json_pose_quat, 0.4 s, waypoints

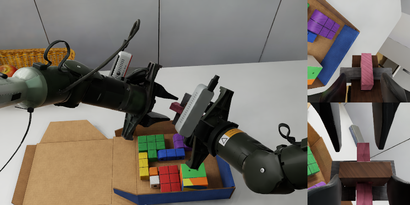R 280 -51 196, 83 38 -41, 55 -42 73, 44. L 312 -6 190, 24 -75 -62, 57 -41 72, 40. Camera -85 41 652, 66 -3 -75, -5 -100 0
{"right": {"position": [0.280, -0.051, 0.196], "rotation": [0.133, 0.657, 0.524, 0.526], "gripper": 0.044}, "left": {"position": [0.312, -0.006, 0.190], "rotation": [0.437, 0.839, 0.323, -0.026], "gripper": 0.040}}

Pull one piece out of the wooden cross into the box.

{"right": {"position": [0.280, -0.045, 0.193], "rotation": [0.127, 0.656, 0.528, 0.524], "gripper": 0.029}, "left": {"position": [0.312, -0.009, 0.190], "rotation": [0.437, 0.842, 0.316, -0.028]}}
